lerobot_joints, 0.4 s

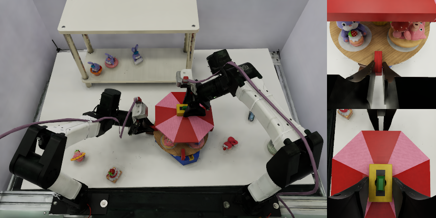R joints 25 90 89 -63 -47 -57, 266 -68 232, -3 79 -61, 100 5 1, 36. L joints -22 87 41 6 59 36, 262 53 100, 4 -94 -33, -100 -4 0, 12. Camera -178 -6 942, 53 1 -85, 1 -100 -1
{"right_j1.pos": 24.9, "right_j2.pos": 90.4, "right_j3.pos": 88.9, "right_j4.pos": -62.6, "right_j5.pos": -47.2, "right_j6.pos": -56.7, "right_grip.pos": 43, "left_j1.pos": -22.3, "left_j2.pos": 87.2, "left_j3.pos": 40.9, "left_j4.pos": 6.1, "left_j5.pos": 59.3, "left_j6.pos": 36.2, "left_grip.pos": 14}

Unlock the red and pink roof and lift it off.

{"right_j1.pos": 25.1, "right_j2.pos": 88.7, "right_j3.pos": 88.4, "right_j4.pos": -60.6, "right_j5.pos": -45.8, "right_j6.pos": -52.3, "right_grip.pos": 24, "left_j1.pos": -22.2, "left_j2.pos": 87.2, "left_j3.pos": 40.9, "left_j4.pos": 5.9, "left_j5.pos": 59.5, "left_j6.pos": 36.2, "left_grip.pos": 1}
